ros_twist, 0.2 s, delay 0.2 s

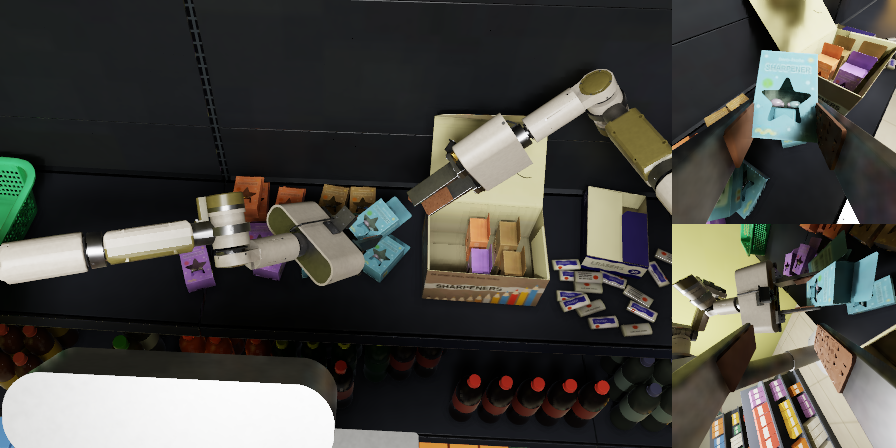R 553 -189 253, -33 78 -53, 34 -43 -84, 56. L 564 -96 144, 56 -60 -57, -75 -66 -5, 47. Camera -61 -82 1083, 56 3 -83, 5 -100 0

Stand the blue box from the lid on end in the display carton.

right_twist: {linear: {x: 0.000, y: 0.000, z: 0.000}, angular: {x: 0.00, y: 0.00, z: 0.00}}
right_gripper: {position: 0.056}
left_twist: {linear: {x: -0.107, y: -0.001, z: 0.097}, angular: {x: -0.27, y: -0.23, z: -0.28}}
left_gripper: {position: 0.045}
